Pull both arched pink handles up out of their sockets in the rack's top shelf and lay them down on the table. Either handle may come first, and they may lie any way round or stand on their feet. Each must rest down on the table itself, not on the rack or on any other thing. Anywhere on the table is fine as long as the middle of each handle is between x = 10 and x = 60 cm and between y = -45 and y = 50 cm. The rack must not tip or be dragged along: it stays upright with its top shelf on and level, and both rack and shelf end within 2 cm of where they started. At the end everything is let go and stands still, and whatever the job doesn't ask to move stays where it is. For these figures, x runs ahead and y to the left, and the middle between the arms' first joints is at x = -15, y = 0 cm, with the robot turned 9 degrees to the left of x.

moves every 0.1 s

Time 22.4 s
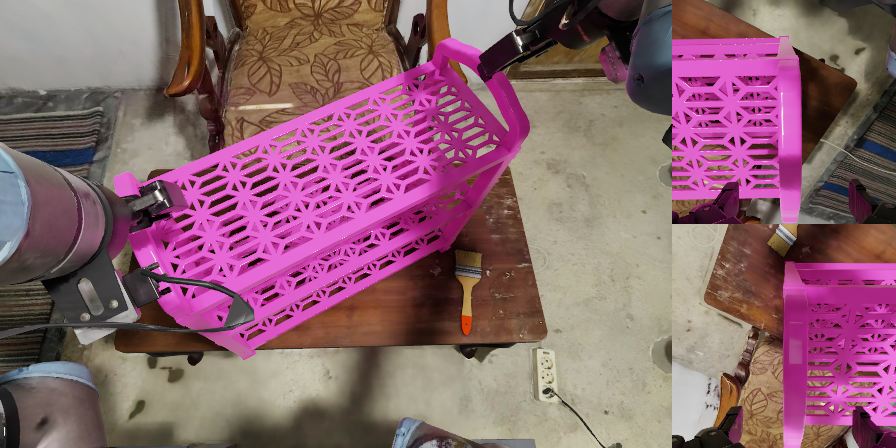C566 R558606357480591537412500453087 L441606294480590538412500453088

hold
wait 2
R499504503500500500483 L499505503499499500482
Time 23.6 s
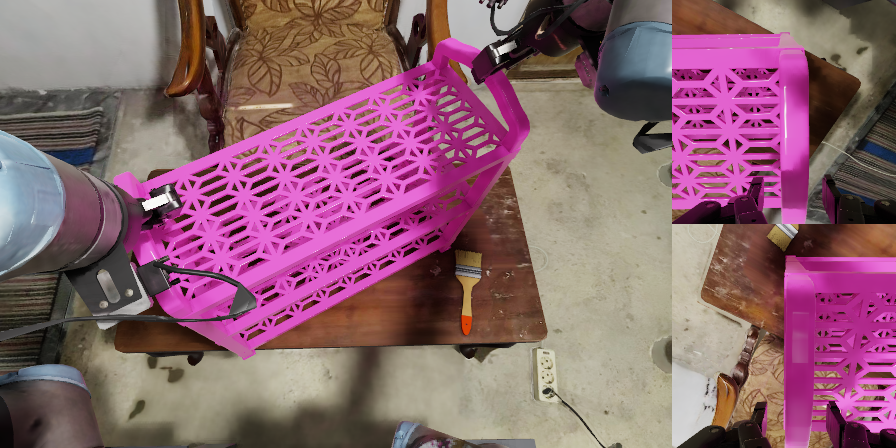C566 R557613361480591537412500453051 L439613298480591537412500453051

R497514504500500501488 L496512506500500500489
R498510503500500500460 L497508504500500500460
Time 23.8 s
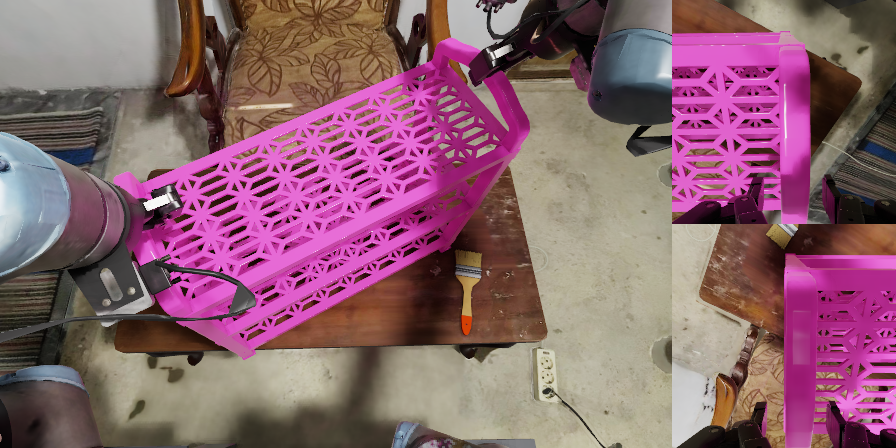C566 R556614362480590538412500453048 L439615298480591537412500453048

R498507501499500500460 L498505502500500500460
R499504500499500500460 L499502501500500500460
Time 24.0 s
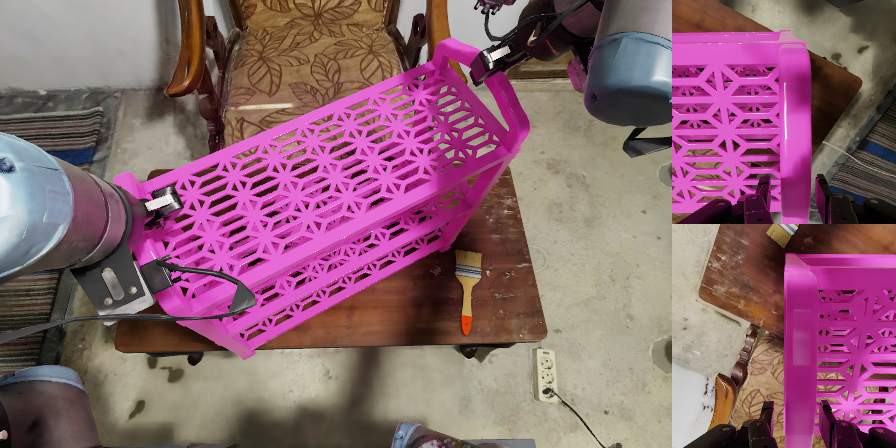C566 R556615362480590538412500453034 L439615299480591537412500453035

R499503499499500500461 L499501501500500500461
R500502499500500500472 L499500500500500500469
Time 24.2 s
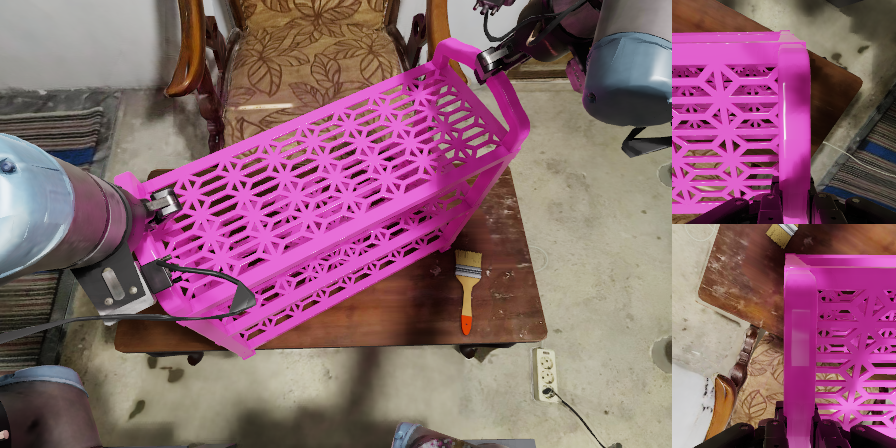C566 R556615362480591537412500453019 L439615299480591537412500453019

R500501499500500500481 L499500500500500500481
R500501499500500500481 L499500500500500500481
R500501499500500500481 L499500500500500500481
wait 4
R500495499 L499494500
R500489500 L499488500
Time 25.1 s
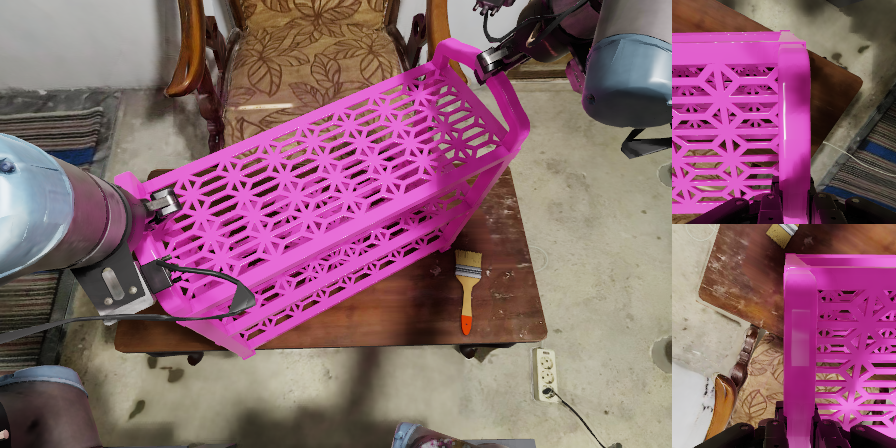C566 R556615362480590538412500453019 L439616299480591537412500453019

R500482500 L499481500
R500475501 L500475500
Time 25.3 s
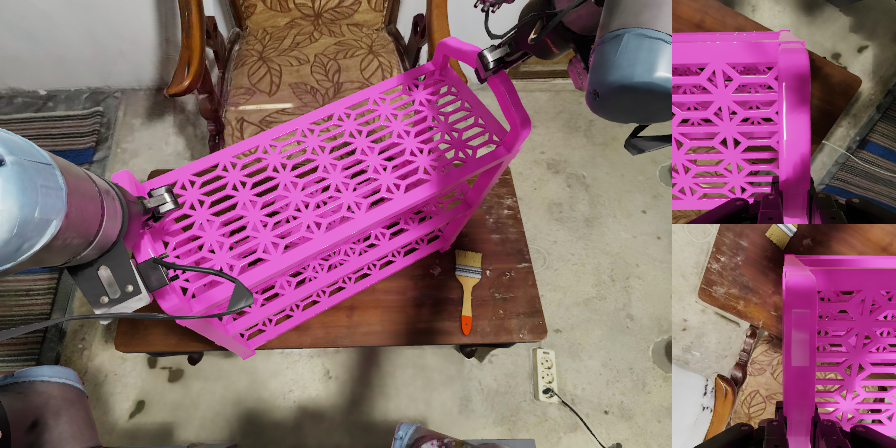C566 R556614362480591537412500453019 L438613299480591537412500453019

R506474501 L494474503
R512474501 L489475505
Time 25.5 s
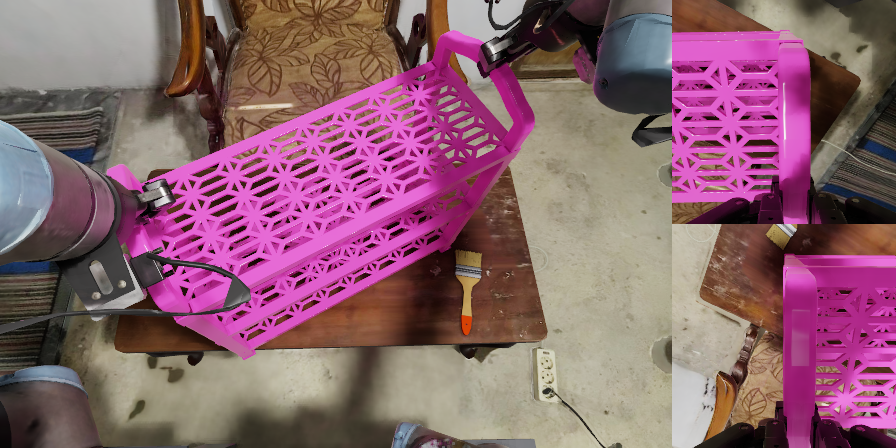C566 R556611362480591537412500453019 L438610299480591537412500453019

R512481501 L489482505
R510486501 L491488504
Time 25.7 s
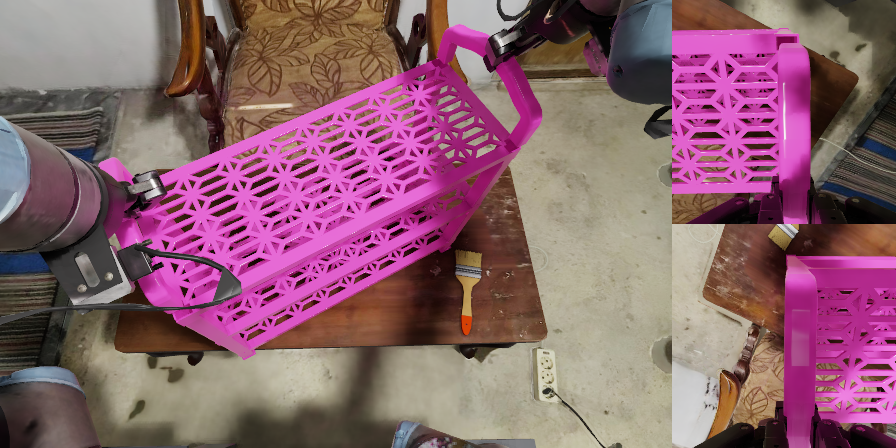C566 R557609362480591537412500453019 L437608300480591537412500453019

R507491501 L494493502
R504495500 L497496501
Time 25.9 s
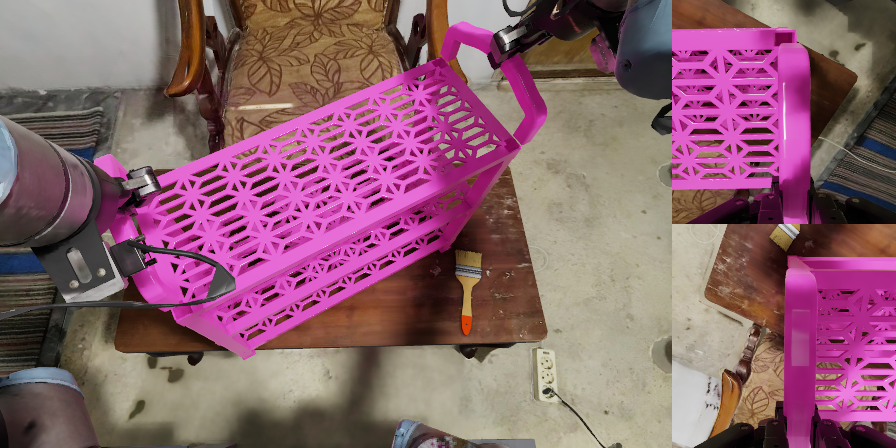C566 R558607362480591537412500453019 L436607300480591537412500453019

R502496500 L498497500
R501497500 L499498500
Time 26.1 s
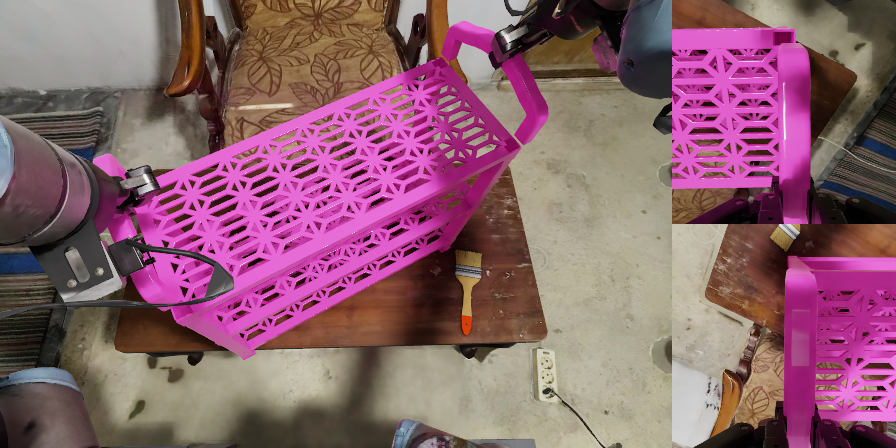C566 R559607362480591537412500453019 L436607300480591537412500453019

R501497501
R501498501
R501498501
R501498501
R501498501
R501498501
R501498501
hold
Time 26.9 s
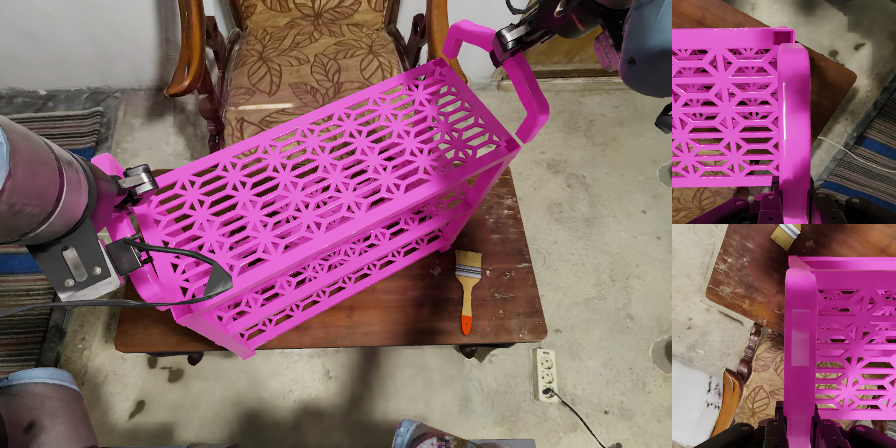C566 R559607362480591537412500453019 L436606300480591537412500453019

hold
hold
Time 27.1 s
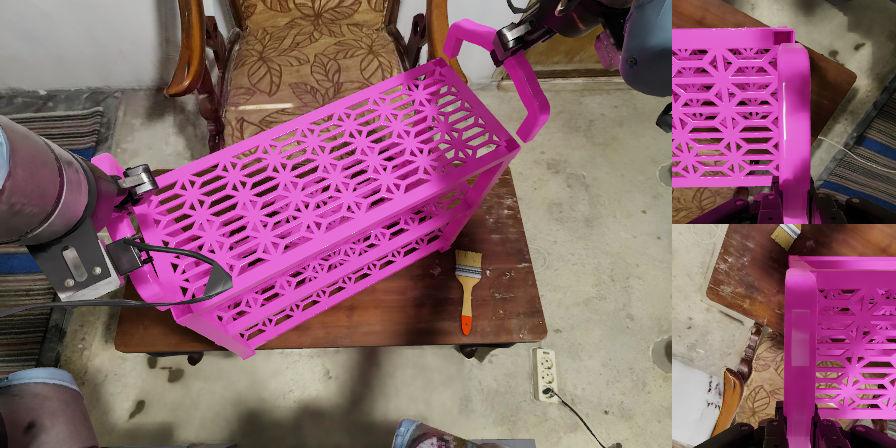C566 R559606362480591538412500453019 L436606300480591537412500453019

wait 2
R505501500 L494501502
R511501501 L489501505
R516501501 L484501507
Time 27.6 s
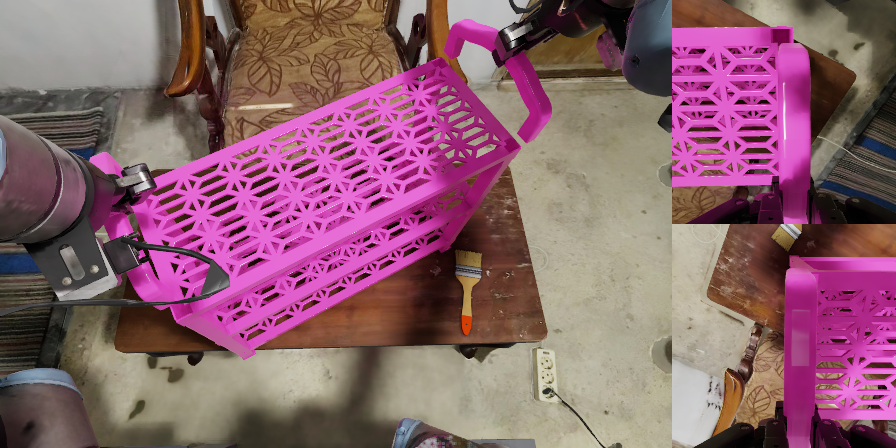C566 R560607362480591537412500453019 L435606301480591537412500453019

R520500502 L480501508500501500490
R522500502 L478501509
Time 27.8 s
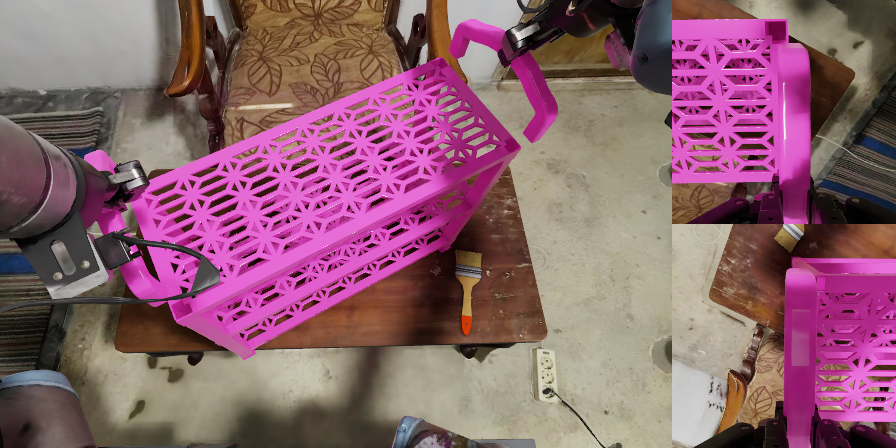C566 R562607362480591537412500453019 L432607302480591537412499453019

R523500502 L477501509
R518500502 L482501507
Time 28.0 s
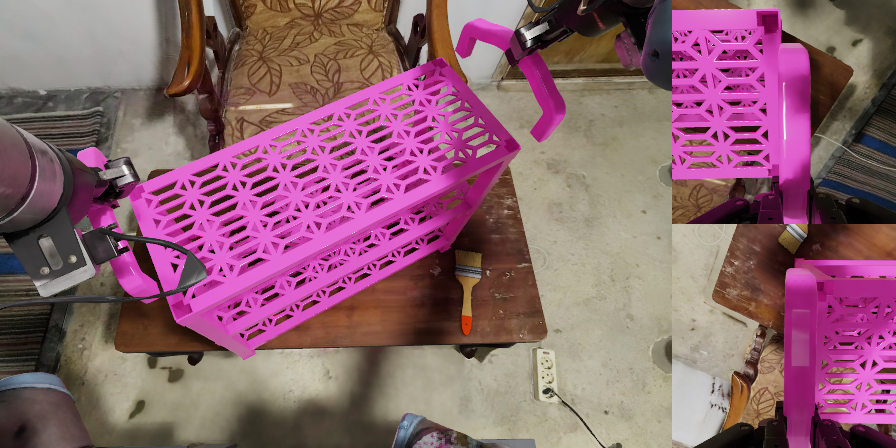C566 R564607362480591537412500453019 L430607303480591537411499454019

R518502502 L483503507500502500490
R518503502 L482504507
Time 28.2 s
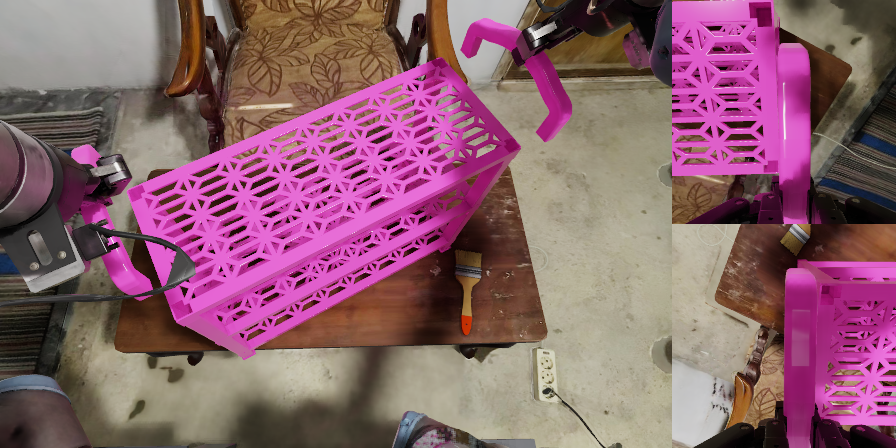C566 R567607363480591537412500453019 L428607304480591537411499454019

R519505502 L481505508
R520505502 L479506508500502500490
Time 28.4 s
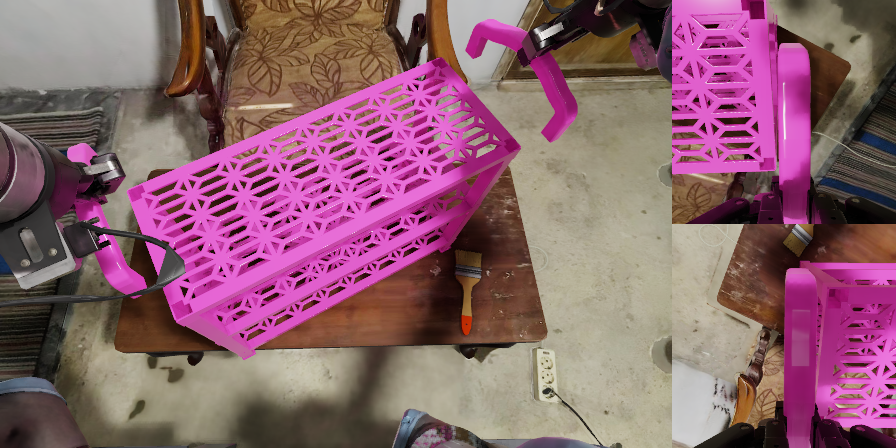C566 R570607363480591537412500453019 L425608305480591537411499455019

R516504501 L484504506
R516506501 L483506506
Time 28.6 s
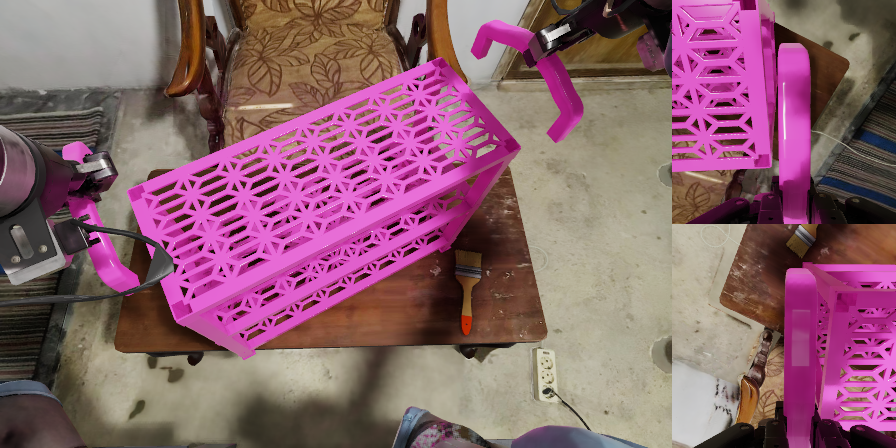C566 R572608363480591537412500453019 L423608306481591537410499456019

R516508501 L483507507501502500490
R518510502 L482508507
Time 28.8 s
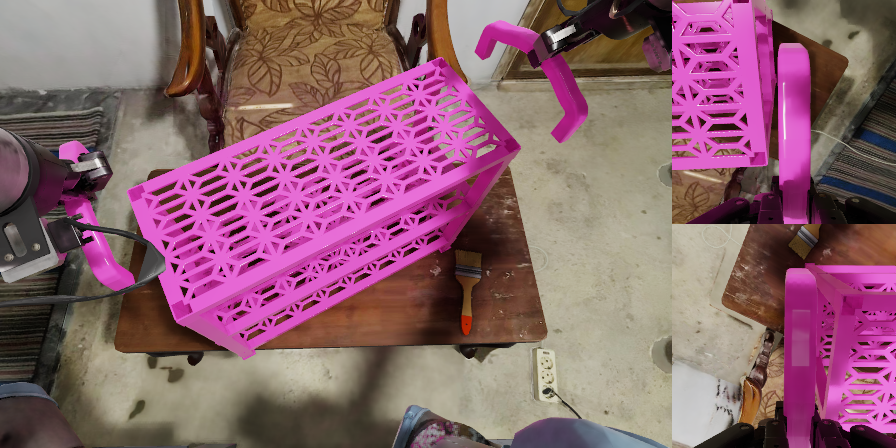C566 R574608363480591538412500453019 L421609306481591538410499456019

R517510502 L482508507
R517512502 L482509507500502500490
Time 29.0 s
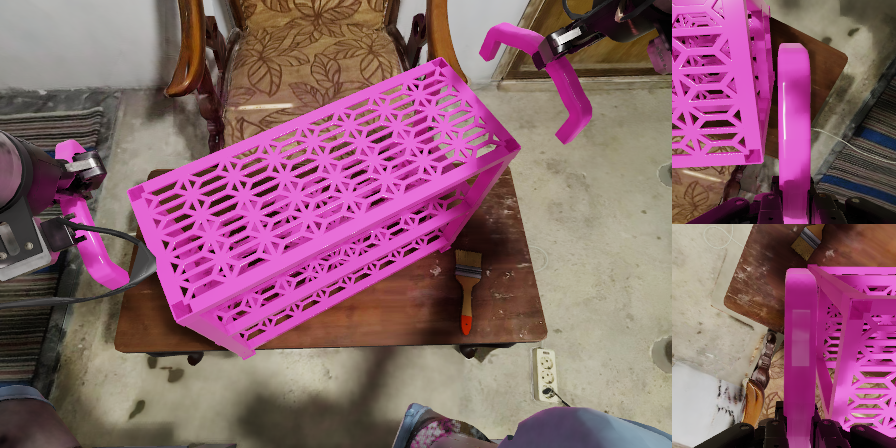C566 R576609363480591538412500453019 L419610307481591538410499457019

R517514501 L482510507
R517516501 L481512508500503500490
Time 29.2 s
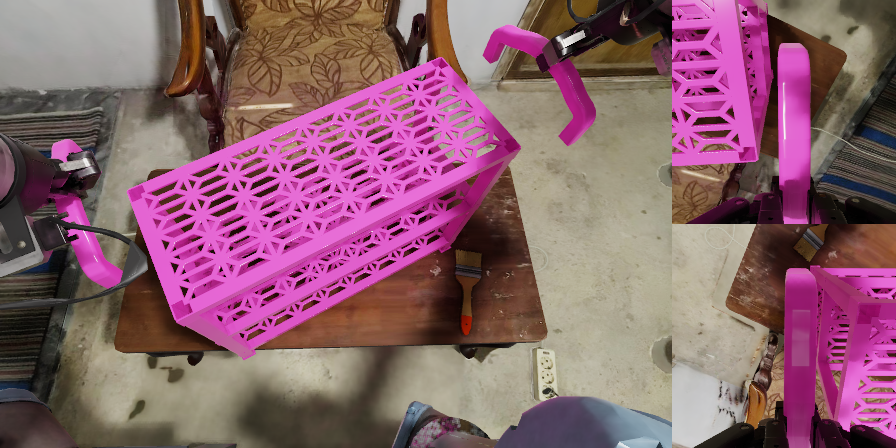C566 R578611364480591538412500453019 L417611308482591538410500457019

R516516501 L482512507
R515517501 L482514507
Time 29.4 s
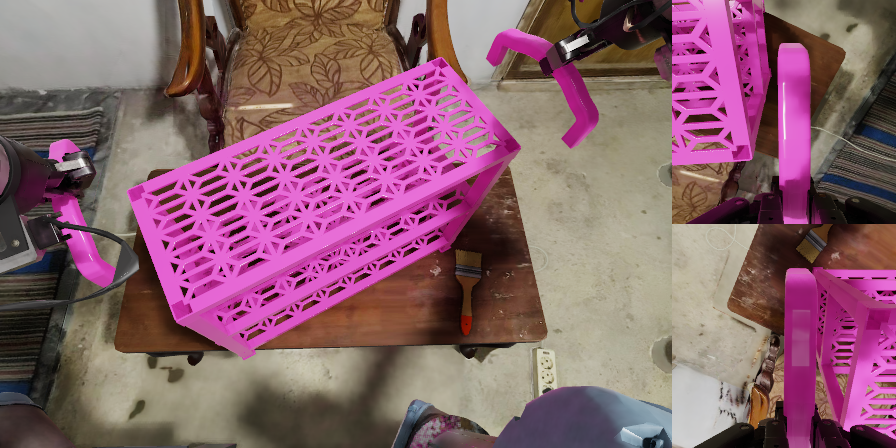C566 R580613364480591538412500453019 L415612309482591538409499458019

R514518501 L483515507500503500490
R513519501 L483516507
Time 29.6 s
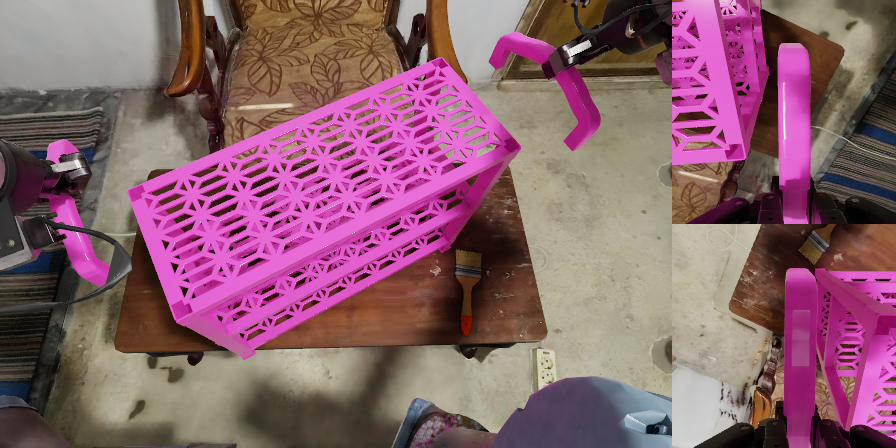C566 R582614364480591538412500453019 L413614310482591539409499459019

R512520501 L483516507500503500490
R511520501 L484515507
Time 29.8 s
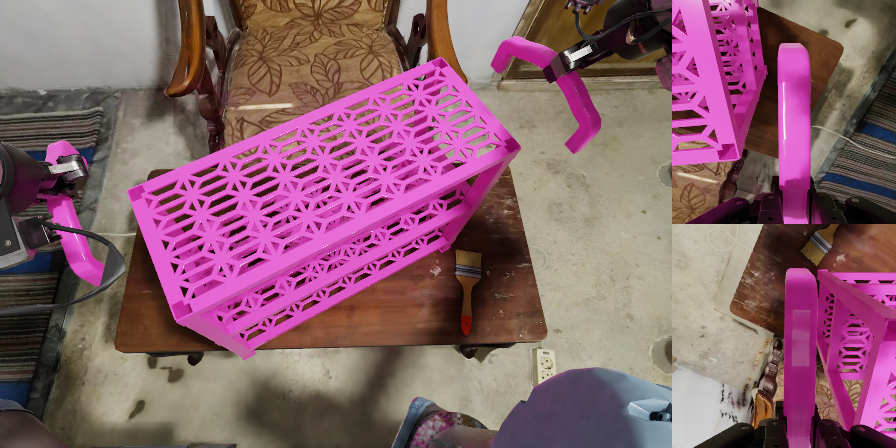C566 R583617364480591538412500453019 L411616311483591539408499460019

R510521500 L485516506500503500490
R509521500 L485517506
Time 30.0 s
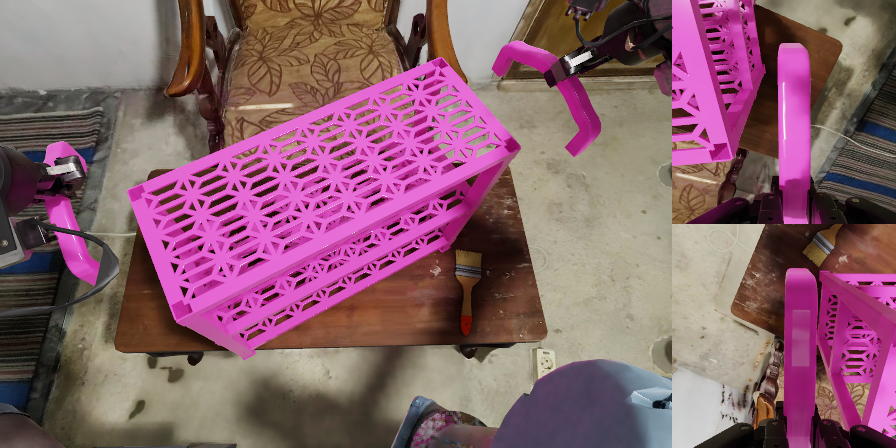C566 R585619364480591538412500453019 L409618312483591539408499462019

R509522500 L486519506500503500490
R508523500 L486520506
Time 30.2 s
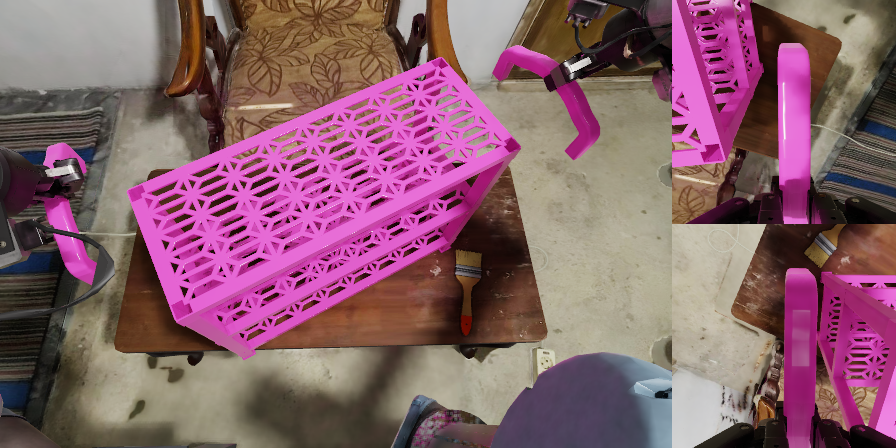C566 R586621364480591538412500453019 L407620313484591539407499463019

R508523500 L486520506500503500490
R508524500 L486520506500503500490
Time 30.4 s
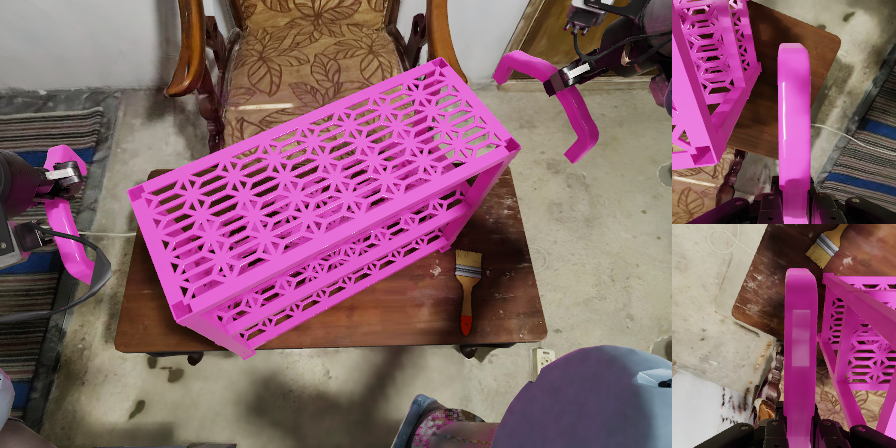C566 R587624364480591538412500453019 L406622313484591539407499464019

R507523500 L486520505500503500490
R506523500 L487520505500503500490
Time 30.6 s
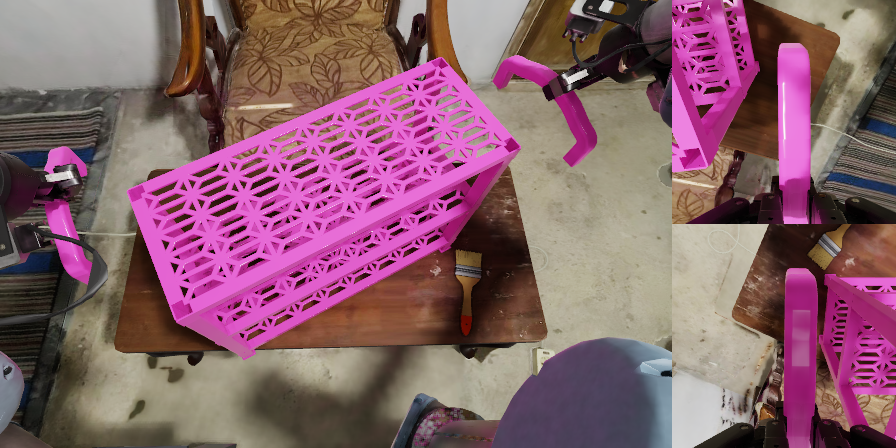C566 R588627364480591538412500453019 L404624314485591539406499465019

R505524500 L487521505500503500490
R505524500 L488522505500503500490
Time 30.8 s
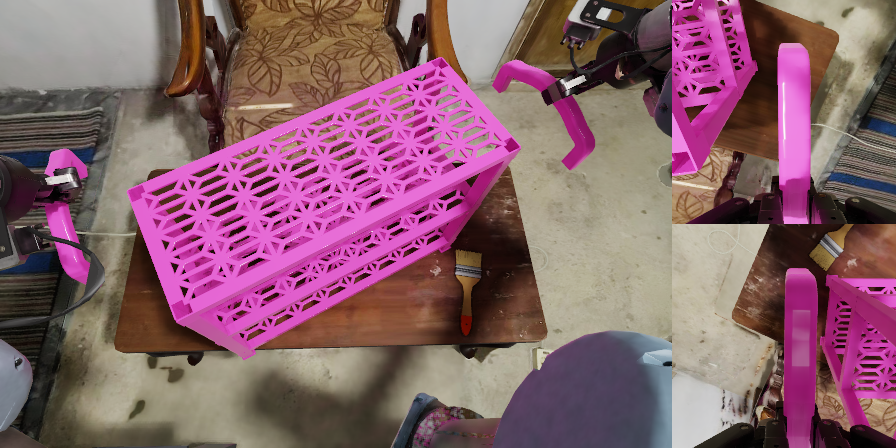C566 R588629364480591538412500453019 L402627315485591540406499466019

R504524500 L489522504500503500490
R504525500 L489522504500503500490
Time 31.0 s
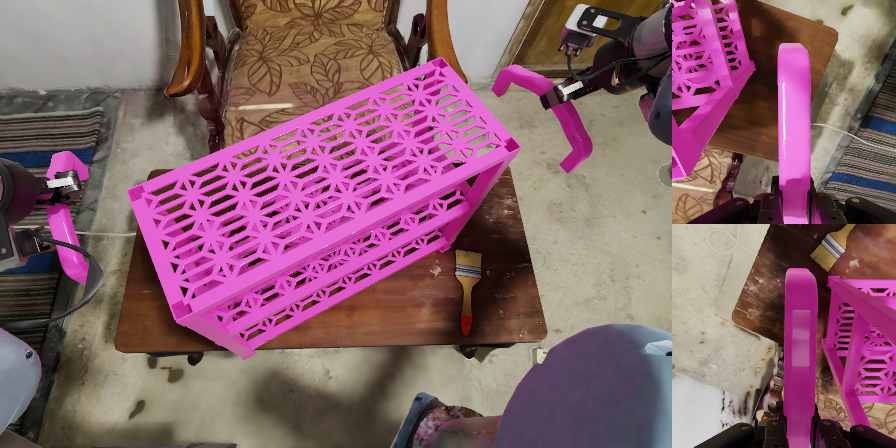C566 R589632364480591538412500453019 L401630315486591540406499467019

R504525500 L489522504500503500490
R503525500 L489523504500503500490
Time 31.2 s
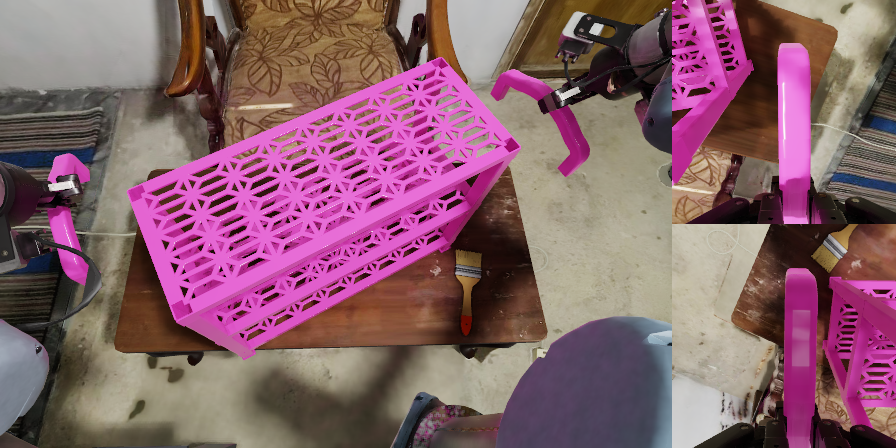C566 R589634364480591538412500453019 L400631316486591540405499468019

R503524500 L490522504500503500490
R502524500 L490522504500503500490
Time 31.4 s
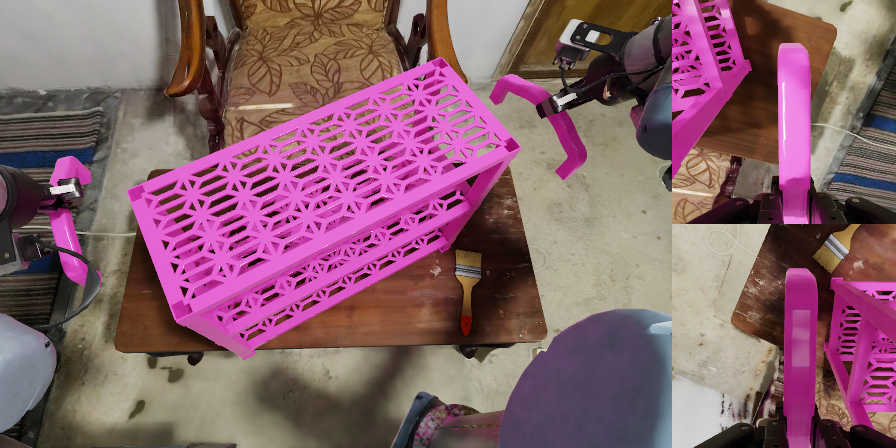C566 R590638364480591538412500453019 L399635316487591540405499470019

R502524500 L491522503500503500490
R501524499 L492523503500503500490
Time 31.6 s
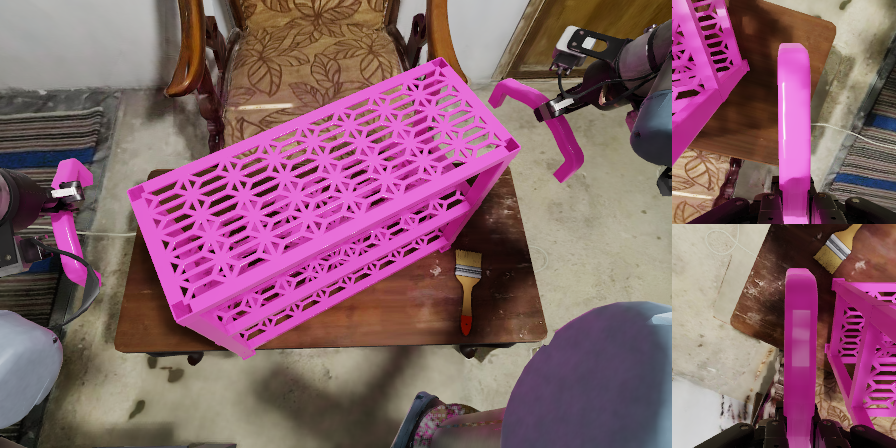C566 R590640365480591538412500453019 L398637317487591540404499471019

R501524499 L492524503500503500490
R501525499 L492524503500503500490
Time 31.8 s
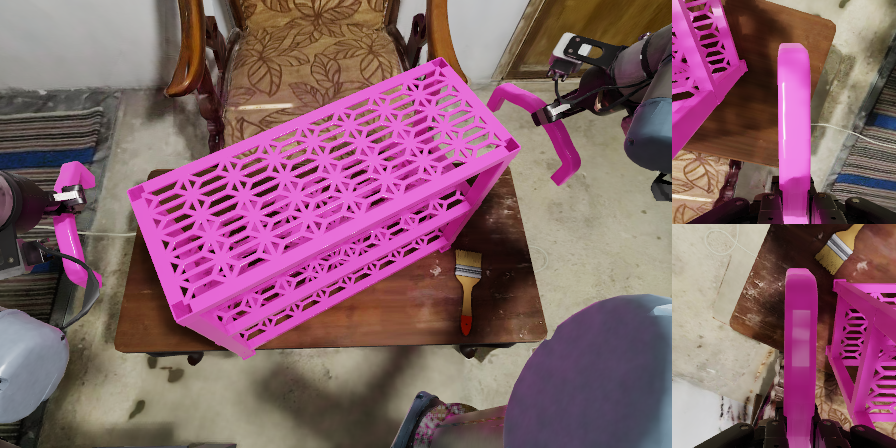C566 R590642365480591538412500453019 L397639317488591540404499472019

R501525499 L492524503500503500490
R501525499 L493524503500503500490
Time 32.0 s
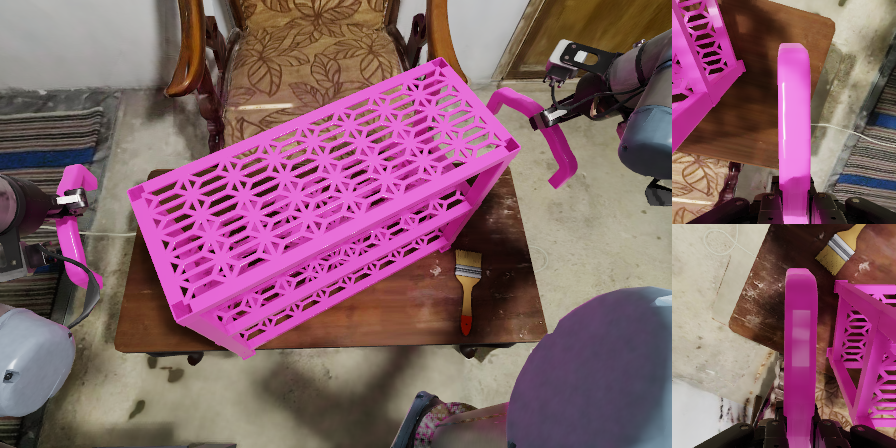C566 R590646364480591538412500453019 L396643318488591541404499473019

R501524500 L493523503500503500490
R500524500 L494523502500503500490
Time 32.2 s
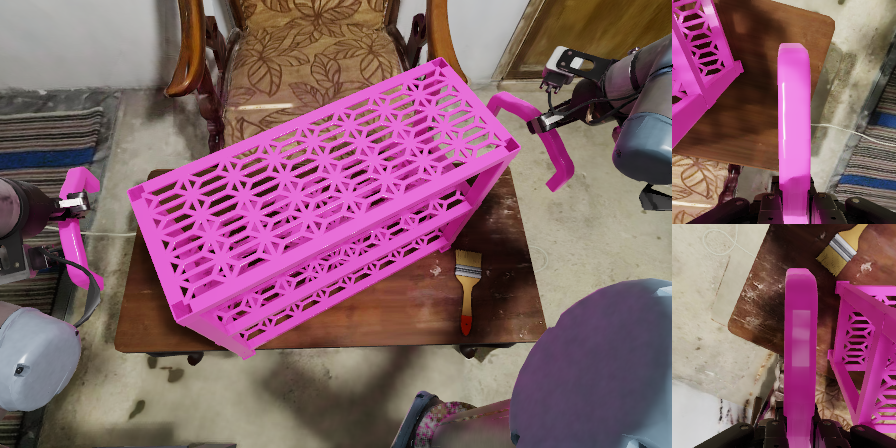C566 R591649365480591538412500453019 L395646318489591541403499475019

R500524500 L494523502500503500490
R500524499 L494524502500503500490
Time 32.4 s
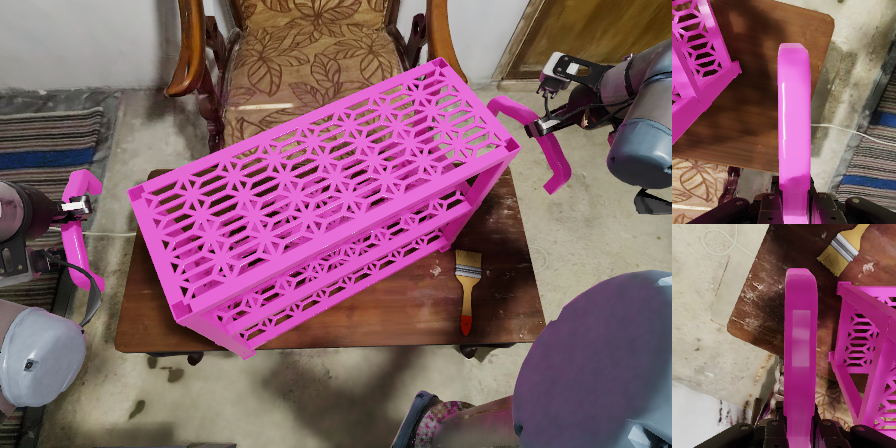C566 R591651365480591538412500453019 L394648318489591541403499476019

R499525499 L495524502500503500490
R499525499 L495525502500503500490
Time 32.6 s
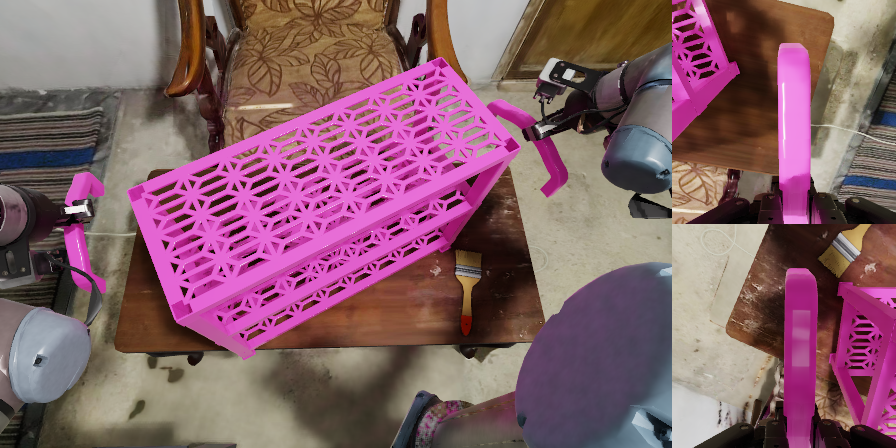C566 R591654365480591538412500453019 L394651319490591541403499477019

R499525499 L495525501500503500490
R499525499 L495525501500503500490
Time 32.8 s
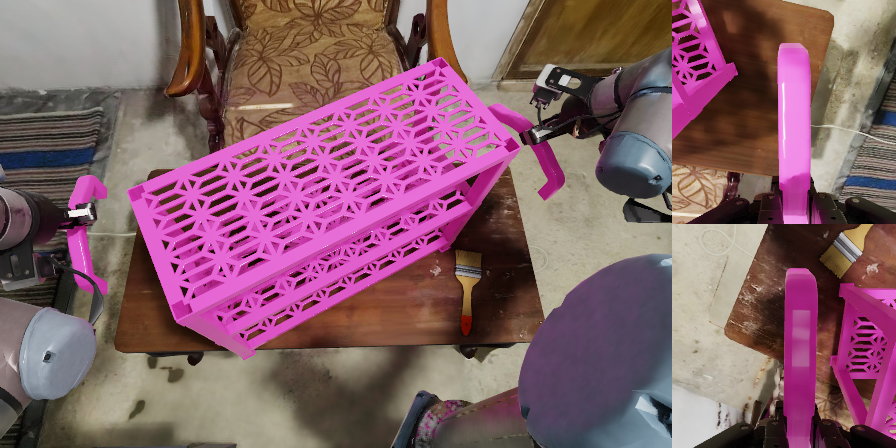C566 R591656365480591538412500453019 L393654319490591541402499478019

R499524499 L495524501500503500490
R499524499 L496524501500503500490
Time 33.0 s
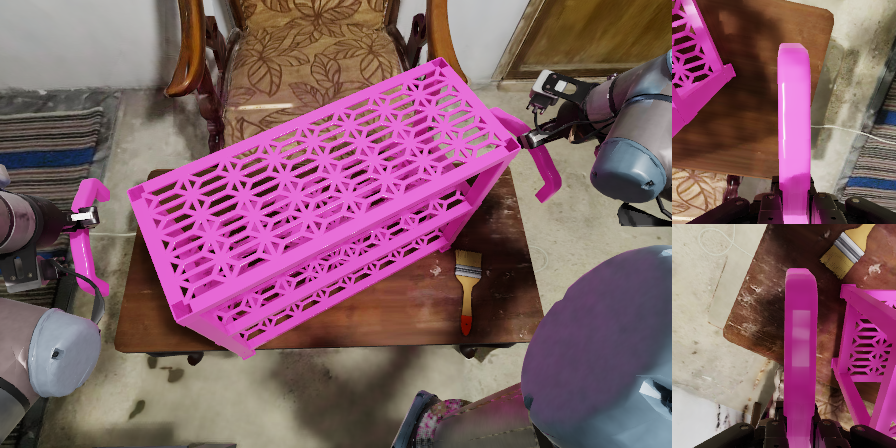C566 R591659365480591538412500453019 L393657319491591541402499479019

R499524499 L496524501500503500490
R499524499 L496524501500503500490
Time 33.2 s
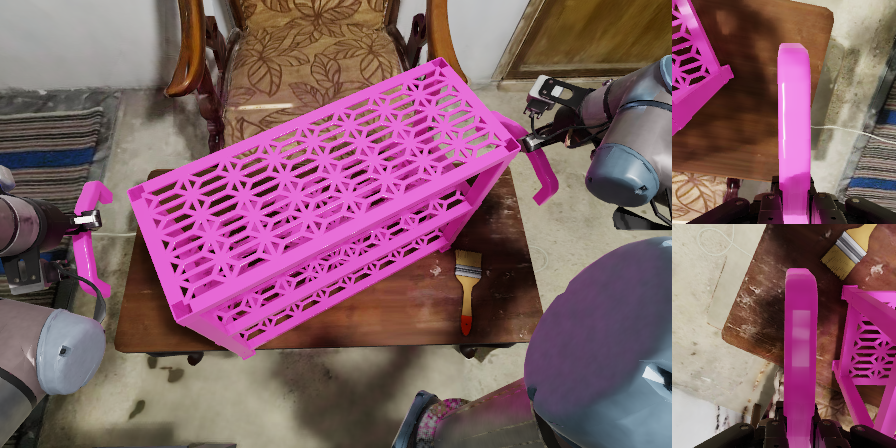C566 R591663365480591538412500453019 L392660319491591541402499481019

R499524499 L497524501500503500490
R499525499 L497525501500503500490
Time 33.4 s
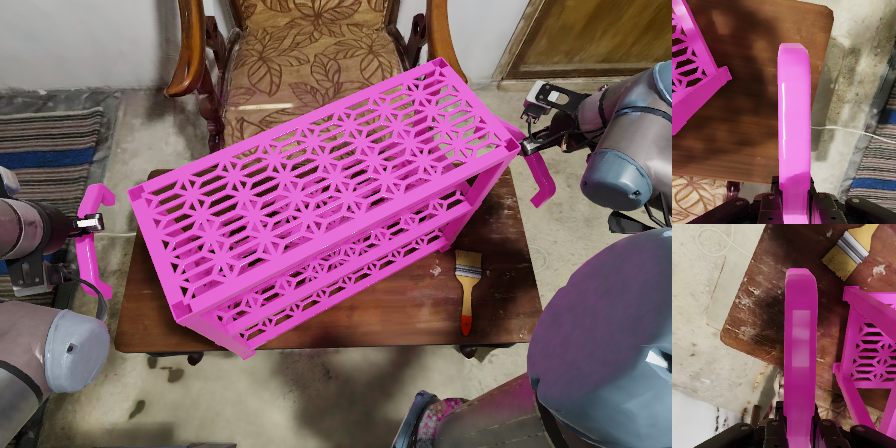C566 R591665365480591538412500453019 L392663319492591541402499482019

R499525499 L497525501
R499525499 L497525501500503500490
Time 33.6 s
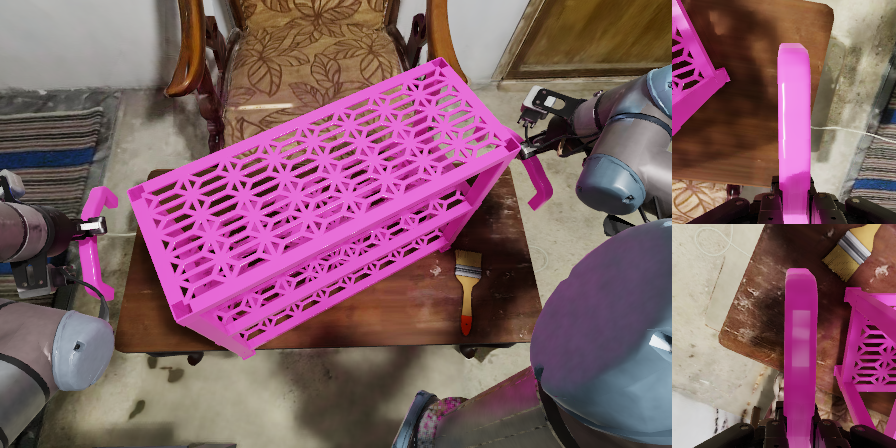C566 R591668365480591538412500453019 L391666320492591541401499483019

R499524499 L497524501
R499524499 L497524500500503500490
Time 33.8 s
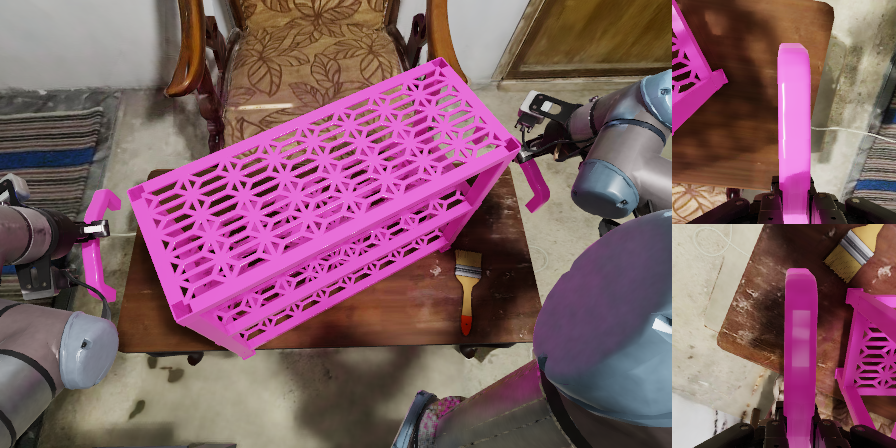C566 R591671365480591538412500453019 L391669320493591541401499484019

R499524499 L498524500
R499524499 L498524500500503500490
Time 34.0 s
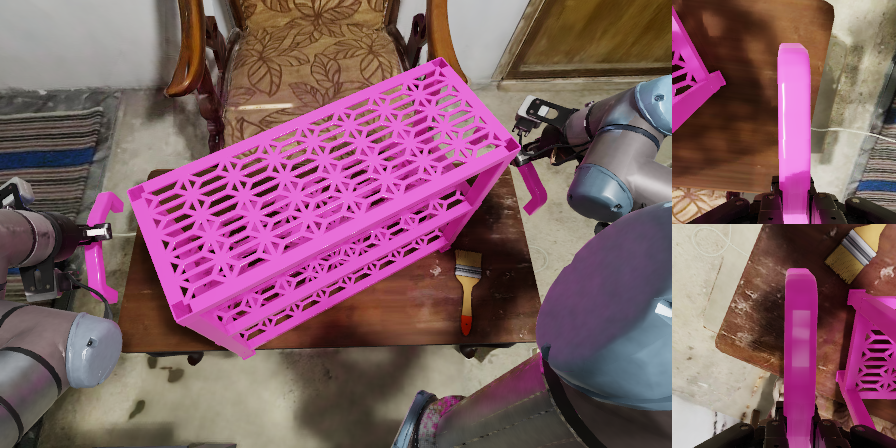C566 R591673365480591538412500453019 L391671320493591542401499485019

R499524499 L499525500
R499525499 L499525500
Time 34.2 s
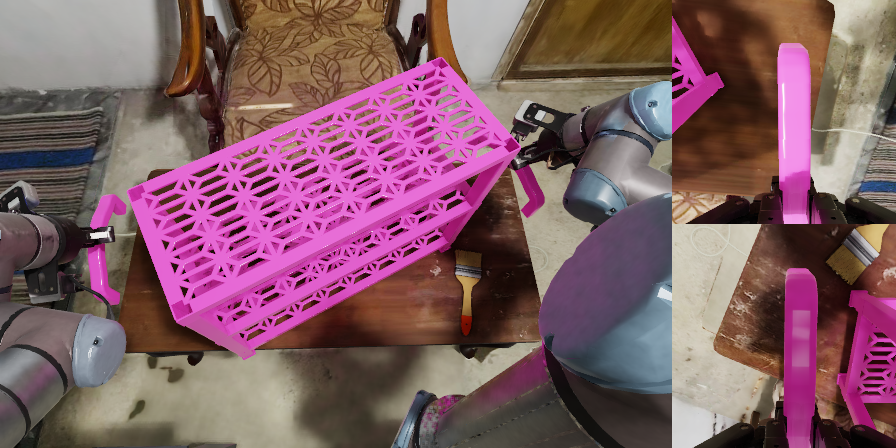C566 R591676365480591538412500453019 L391674320494591542401499486019

R499525499 L499525500500502499490
R499525499 L499525500500502499490
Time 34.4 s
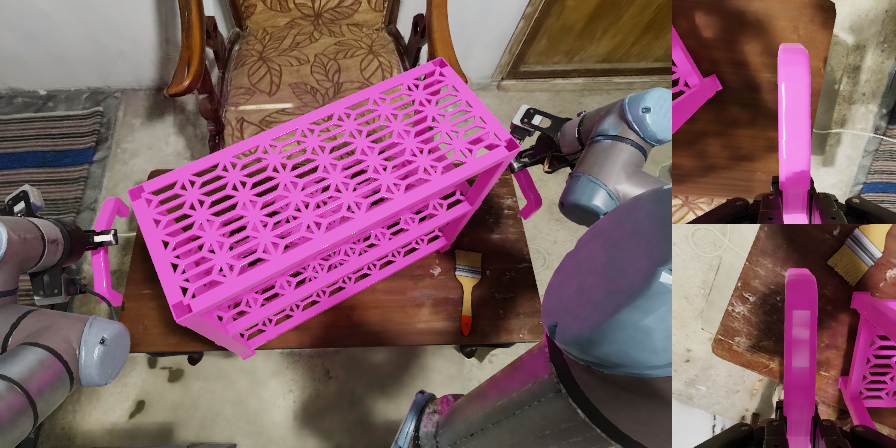C566 R591679365480591538412500453019 L390677320494591542401499487019

R499524499 L499524500500503500490
R499524499 L499524500
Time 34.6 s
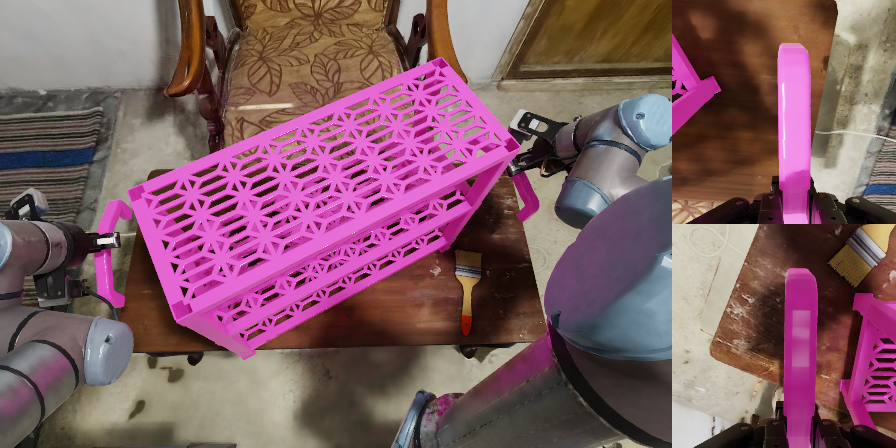C566 R591682365480591538412500453019 L390681320495591542401500488019

R499524499 L499524500
R499524499 L499524499
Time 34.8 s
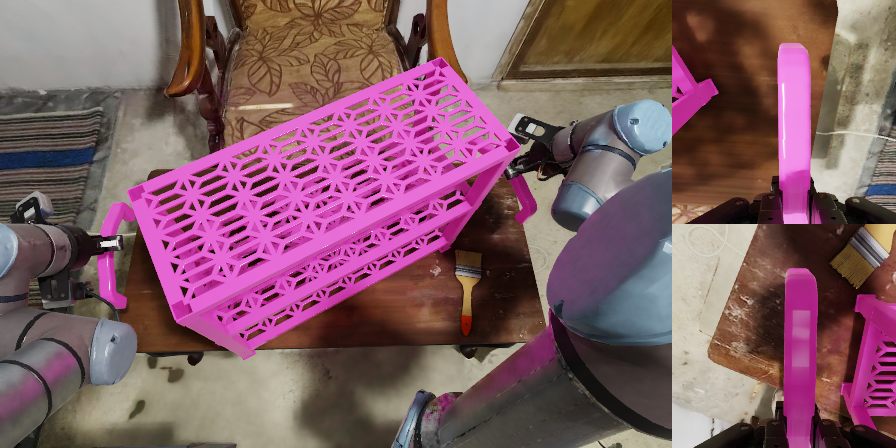C566 R591685365480591538412500453019 L390683320495591542401500489019

R499524499 L499525499500502500490
R499524499 L500525499
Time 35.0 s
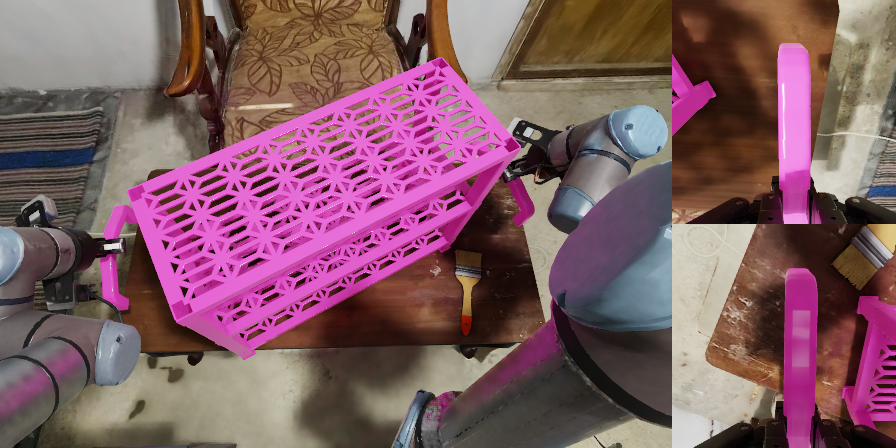C566 R591688365480591538412500453019 L390686320495591542401500490019

R499524499 L500525499
R499525499 L500525499500502500490
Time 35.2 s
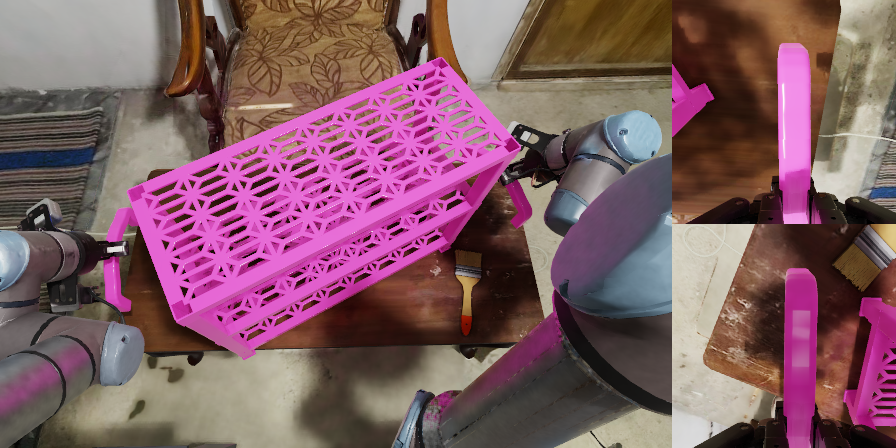C566 R591691365480591538412500453019 L390689320496591542400500491019

R499524499 L500524500
R499524499 L500524500
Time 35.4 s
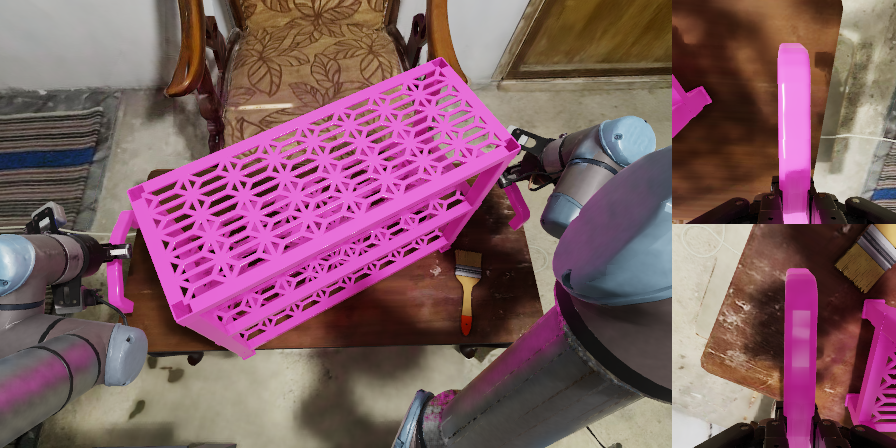C566 R591693365480591538412500453019 L390692320496591542400500491019

R499524499 L500524500
R499524499 L500524499
